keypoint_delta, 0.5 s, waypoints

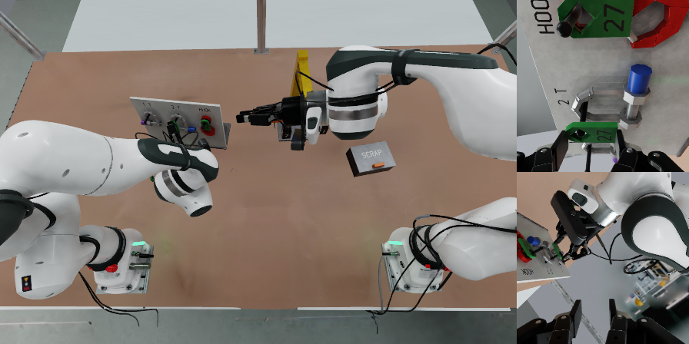R -50 557 376, -97 24 5, -20 -65 -74, 34. L -320 751 455, -41 18 89, -1 98 -20, 55. Camera 935, -1 93 36, 100 1 0

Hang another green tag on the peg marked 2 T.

R500500500501503503499497497 L503507516501460507500539491
